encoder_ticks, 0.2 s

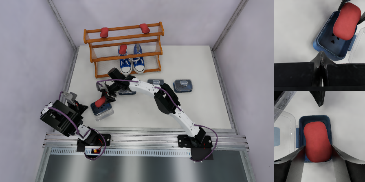R joints 55 144 121 -22 -52 -39, 242 260 73, -40 81 -43, 89 45 1, 53. L joints 60 85 37 -60 64 90, 194 370 62, 72 -56 -42, -46 -83 32, 0. Camera -163 29 960, 47 2 -88, 2 -100 -1
2676,3690,3428,1794,1461,1604,53,2735,3013,2473,1363,2777,3071,0

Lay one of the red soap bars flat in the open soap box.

2701,3721,3374,1911,1502,1663,29,2735,3013,2473,1363,2777,3071,0
